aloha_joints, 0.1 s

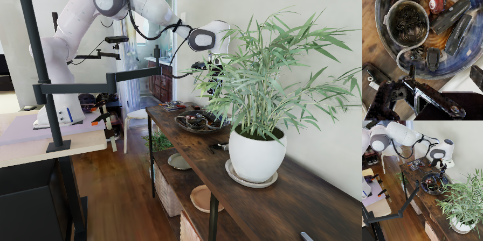R joints -23 42 0 -81 0 121 27, 661 -287 155, -3 1 -100, 78 63 -1, 87. Camera 118 -1128 423, 37 86 -36, 92 -40 0
[-0.408, 0.729, -0.002, -1.415, 0.008, 2.119, 0.471, 0.99]

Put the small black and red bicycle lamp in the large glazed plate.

done
